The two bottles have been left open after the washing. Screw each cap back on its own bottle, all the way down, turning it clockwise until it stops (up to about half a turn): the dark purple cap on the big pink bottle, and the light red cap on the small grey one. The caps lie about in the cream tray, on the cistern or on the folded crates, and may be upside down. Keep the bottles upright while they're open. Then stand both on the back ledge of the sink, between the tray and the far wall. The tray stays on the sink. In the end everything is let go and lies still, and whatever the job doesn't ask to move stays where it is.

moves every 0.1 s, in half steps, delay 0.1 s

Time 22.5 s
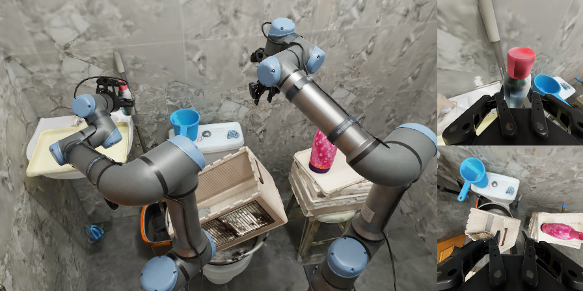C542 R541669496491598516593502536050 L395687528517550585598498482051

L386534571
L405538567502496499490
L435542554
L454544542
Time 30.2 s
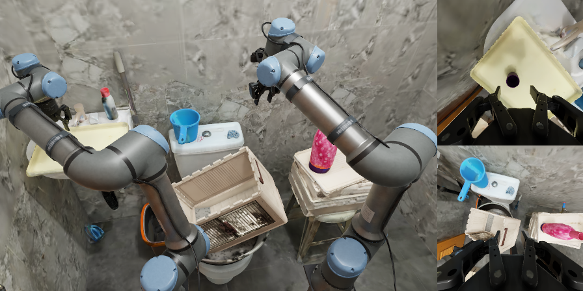C542 R541669496491598516593502536050 L344697475500600500556500583070

L496556498
L496560498
L495558496
L496548495
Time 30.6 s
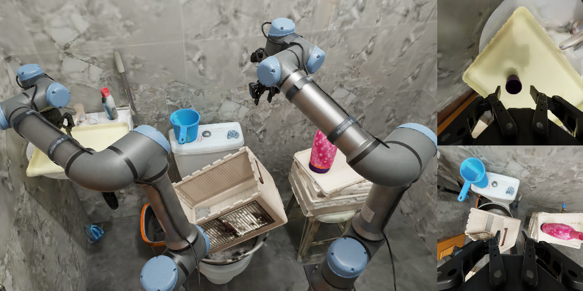C542 R541669496491598516593502536050 L344707475500600500556500583070

L496538495
L498520497500500500460
L499508498500500500460
L497500500500500500460
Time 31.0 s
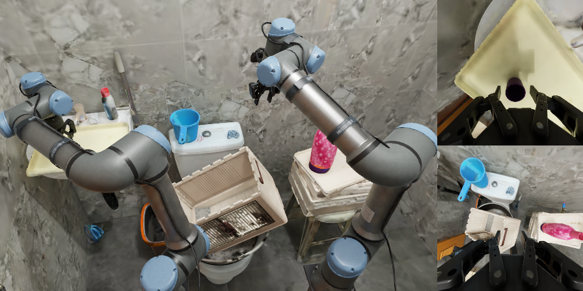C542 R541669496491598516593502536050 L344712475500600500556500583054

L499500498500500500460
L499500498500500500460
L500502500500500500460
L500500500500500500460
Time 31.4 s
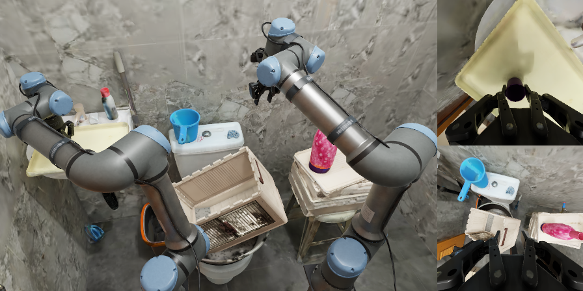C542 R541669496491598516593502536050 L344712475500600500556500583045

hold
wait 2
R488500494502496513520 L503484500500500497490
R473500488505492526520 L507466500500502497490
R456500481509484546518 L528448501500510487490
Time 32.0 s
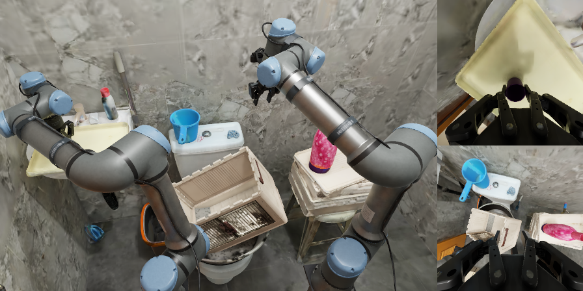C542 R539669495484597517592508538065 L344709475501600500556500583045

R446498478513478553500 L550444500500518480490
R435498471520470563500 L586442500503530465490
R429496469522468566500 L610448500507538457490
R427496467526464568500 L637454499512546446490
